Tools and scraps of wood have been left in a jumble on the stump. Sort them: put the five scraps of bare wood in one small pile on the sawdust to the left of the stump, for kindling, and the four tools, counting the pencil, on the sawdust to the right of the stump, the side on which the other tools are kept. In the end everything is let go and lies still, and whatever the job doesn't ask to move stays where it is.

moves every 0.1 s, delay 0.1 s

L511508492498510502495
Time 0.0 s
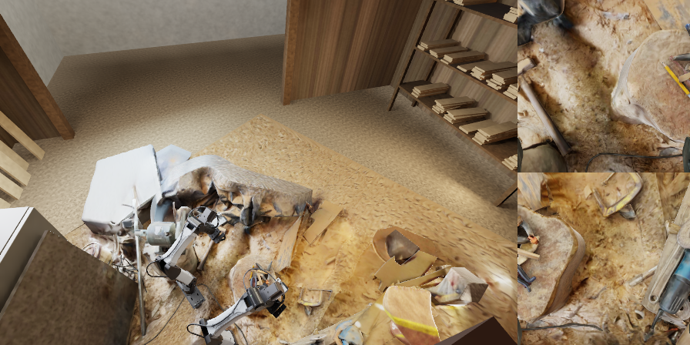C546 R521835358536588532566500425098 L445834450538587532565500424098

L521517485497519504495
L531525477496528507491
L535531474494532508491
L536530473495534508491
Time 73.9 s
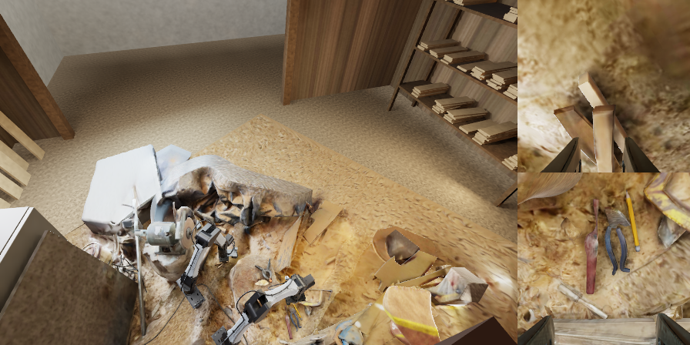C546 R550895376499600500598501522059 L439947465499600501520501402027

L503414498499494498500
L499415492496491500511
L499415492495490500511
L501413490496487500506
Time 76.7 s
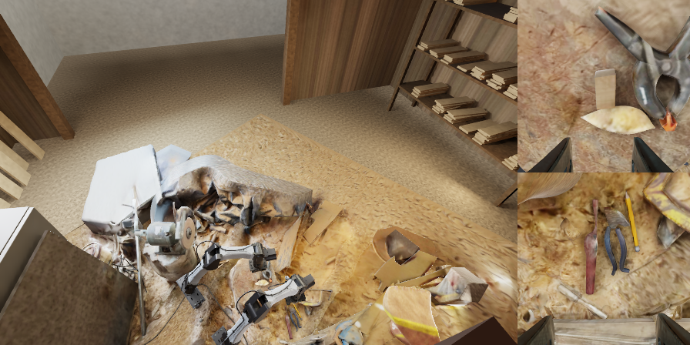C546 R550895376499600501598501522059 L500891418499600501598501519037

hold
hold
hold
L500514499499499500500
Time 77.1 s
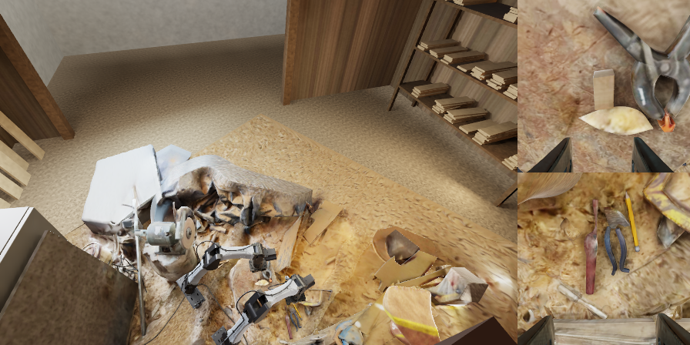C546 R550895376499600501598501522059 L500892418499600501598501520037

L501529498498498500500
L501543498
L505548499
L508544500
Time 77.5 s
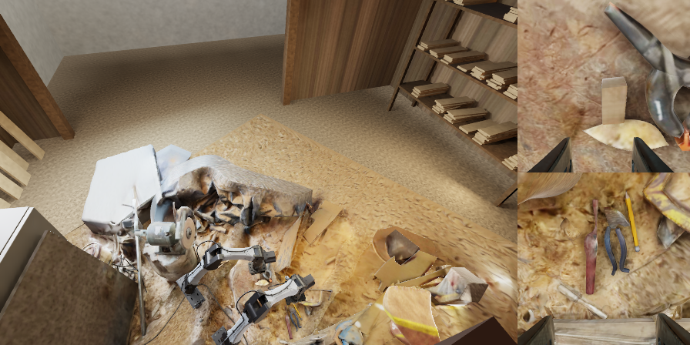C546 R550895376499600501598501522059 L497902417496600500598504521037

L510536500500500497500
L510524501500500496500
L508517501500500497500
L501519500
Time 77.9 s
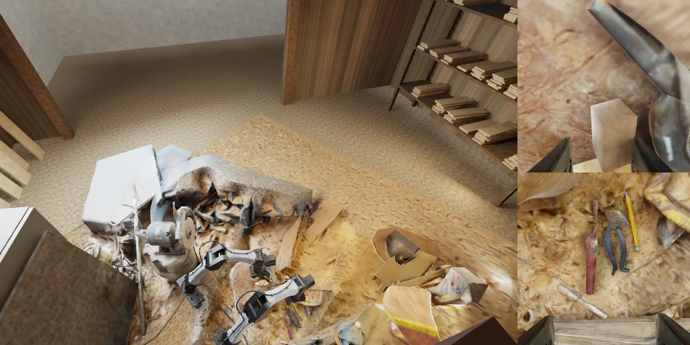C546 R550895376499600501598501522059 L500910417500600500598500521037

L499519499
L500512499
L502507499
L501504499500500500495
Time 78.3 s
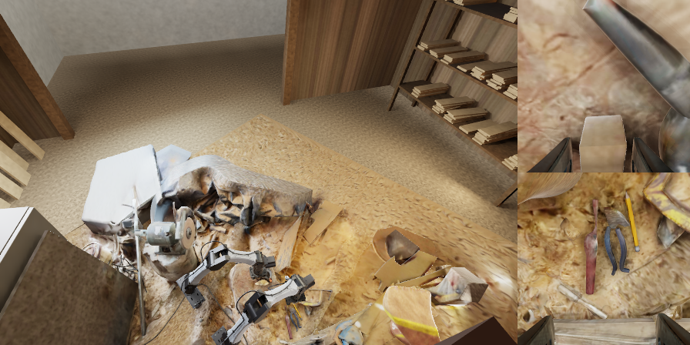C546 R550895376499600501598501522059 L500914417499600500598501521037

L501503500500500500495
L500503499499500500491
L499503499499500501491
L499503499499500501491
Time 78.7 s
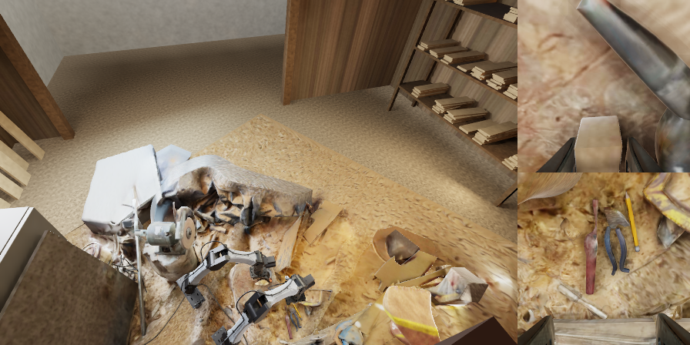C546 R550895376499600501598501522059 L500914417500600500598500522028

L499502499500500501491
L499502499500500501491
L499502499500500501491
L499502499500500501495
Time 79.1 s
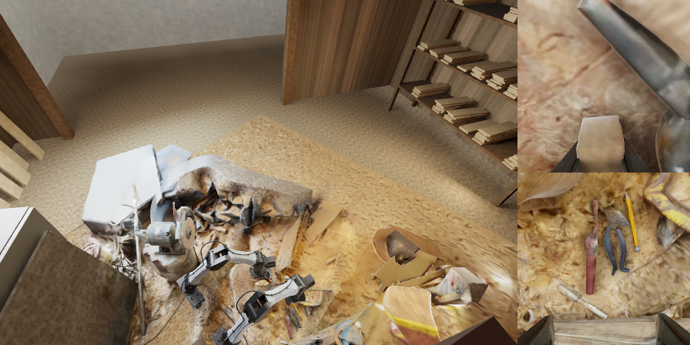C546 R550895376499600501598501522059 L500914417500600500598500522020

L499502499500500501495
L499490499499500501495
L499478500500500501506
L499456500
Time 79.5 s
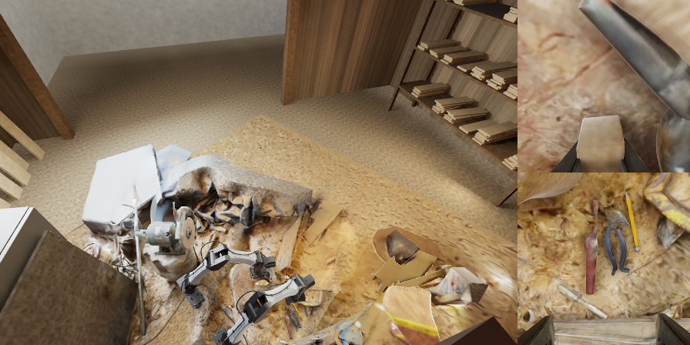C546 R550895376499600501598501522059 L499914417498600500598502522020

L502435500
R497486505500497500520 L492420506500504499500
R493473510500495500520 L480412512500508499500
R480466527500493499511 L455428526500516500500
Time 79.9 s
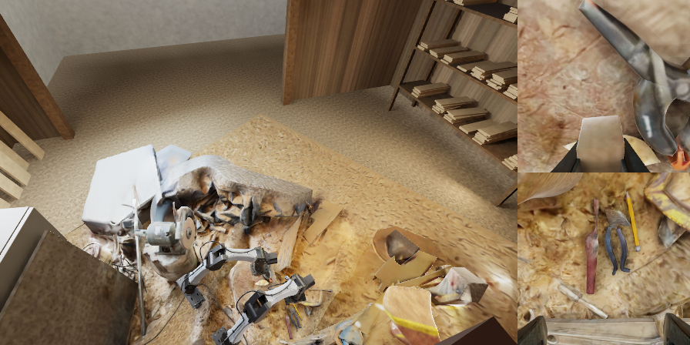C546 R549893376498600500597502522079 L501898418499600500598501520020

R468464544500491499500 L439448539500523500500
R454475556499492500500 L426471546500528501500
R451484558499494501500 L426485547500532501500
R452492556498498501500 L433489545501536499500
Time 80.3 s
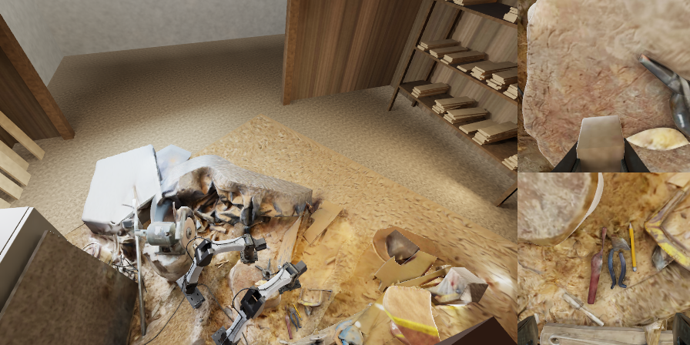C546 R537884393500600502594499534079 L479888432496600498600504504020

R455497555498500501500 L440489546502538496500
R458504555498501502500 L442487549502539494500
R458512554496501503500 L443487550503539494500
R465523544495502503500 L442488550504540495500
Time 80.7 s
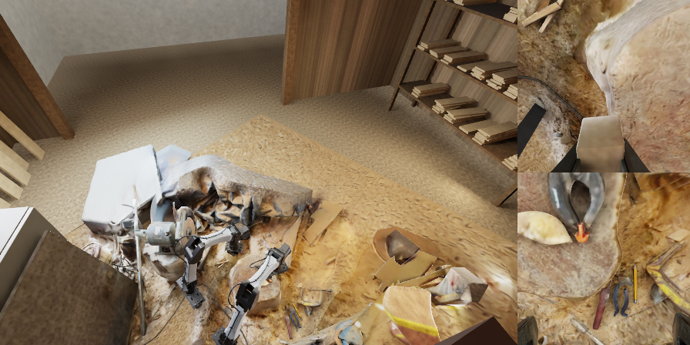C546 R524880410502600504592497539079 L460888445495600496598504480020

R471529536495502502500 L442490549504541495500
R482535519495503502500 L442499548504542496500
R492537511496503501500 L443507548505542496500
R501529506498503500500 L452527541505541496500
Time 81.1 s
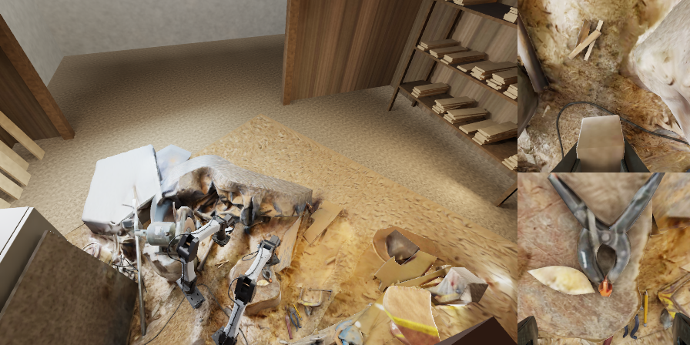C546 R513886422500600502592500540079 L436889462497600496586500449020

R504523503 L462543537505540496500
R504515504 L479562528505535497500
R504513503 L492573522505531497500
R503512502 L502574519507526496500
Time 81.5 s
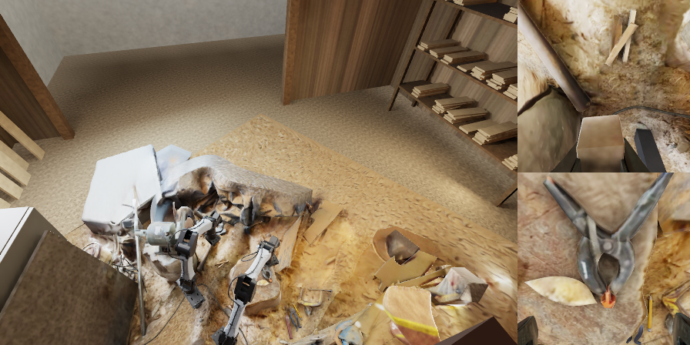C546 R513889422500600502592500539079 L424908466496600493568497426020

R503512501 L506572521509521495500
R503512501 L508564523510517495500
R503512501 L508558523510514495500
R502512501 L508545523510512495500
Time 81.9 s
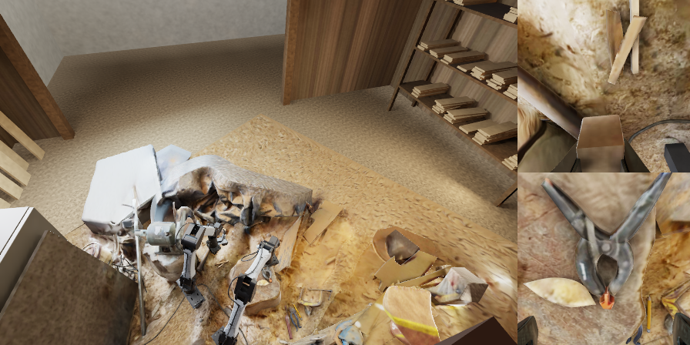C546 R513889423500600502592499539079 L423932466496600492554496416020

R502512501 L508536522510510495500
R502512501 L507519519509507496500
R503512501 L506508516507505496500
R503512501 L504500513506504497500
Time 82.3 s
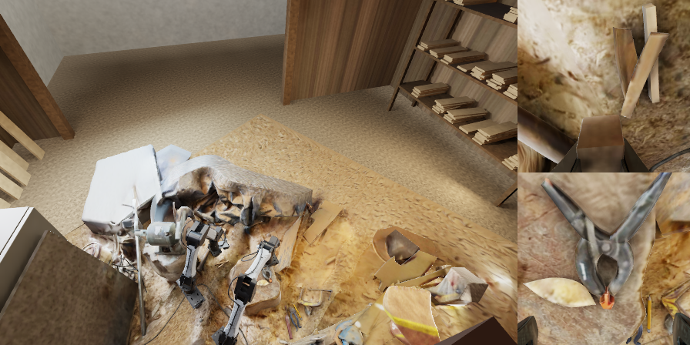C546 R513889423500600502592499538079 L424941469498600497549499413020

R502512501 L504498511504503498500
R502512500 L502498508503503498500
R502512500 L502498506502502498500
R502512500 L502498506502502498500
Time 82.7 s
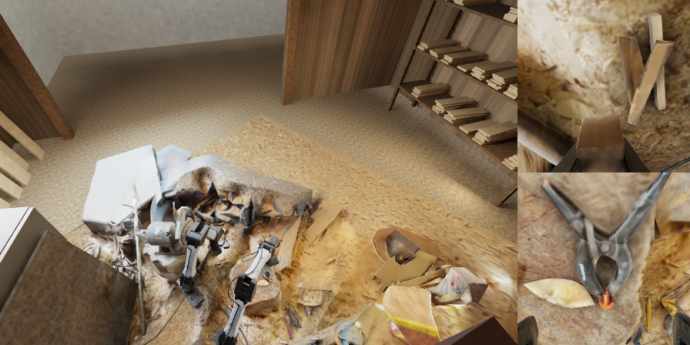C546 R513889423500600502592499538079 L425941470498600499548500412020

R502511500 L502498506502502498500
R502511500 L502498506502502498500
R502511500 L502498506502502498500
R502511500 L502498506502502498500
R502511500 L502498506502502498500
R502511500 L502498506
R502509500 L502498505
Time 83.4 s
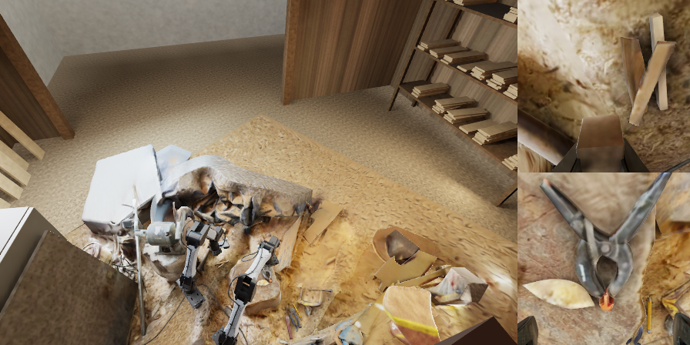C546 R513891423499600501592500538079 L425941470499600500547500412020

R502505500 L502498504
R502500501 L503498503
R502498501 L503498503
R502498501 L503498503
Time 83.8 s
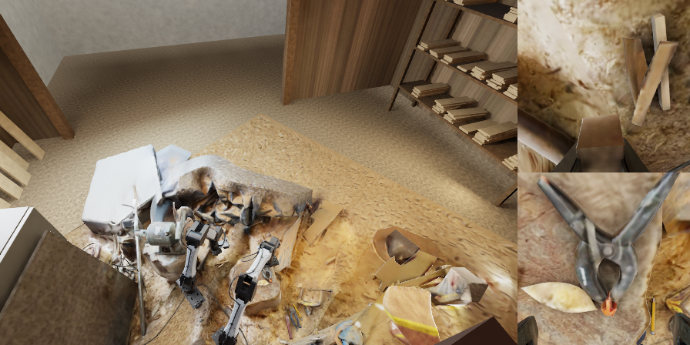C546 R513892422499600500592501538079 L425941471499600500546500411020

R502498501 L503498503
R502498501 L503498503
R502498501 L503498503
R502498501 L502498503
R502498501 L502498503
R502499501 L501498503
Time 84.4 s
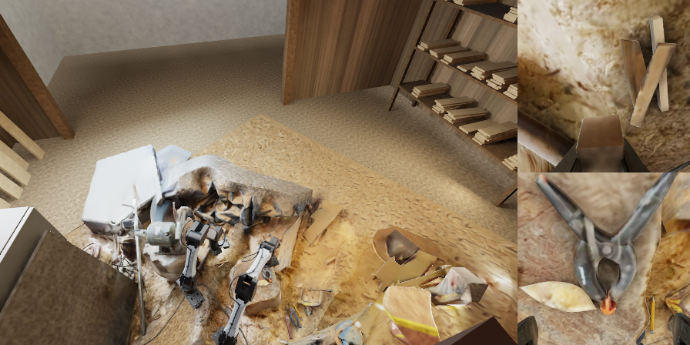C546 R514892422499600500592501538079 L425941471500600500546500411020

R501498501 L501498503
R501499501 L501498503
L501498503
L501498503
L501498502
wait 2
